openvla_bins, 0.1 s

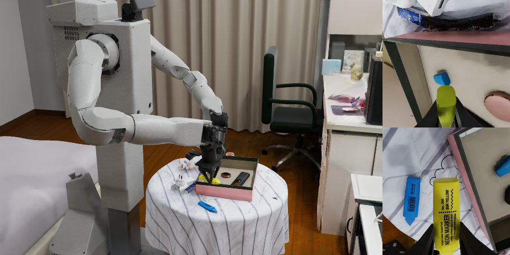R 80 204 1712, 10 88 46, 59 -42 68, 26. L 109 160 1913, -12 94 -32, 31 34 89, 15. Camera 888, 0 -94 -34

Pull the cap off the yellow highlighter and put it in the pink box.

133 143 130 125 131 134 0 127 133 130 137 125 129 0
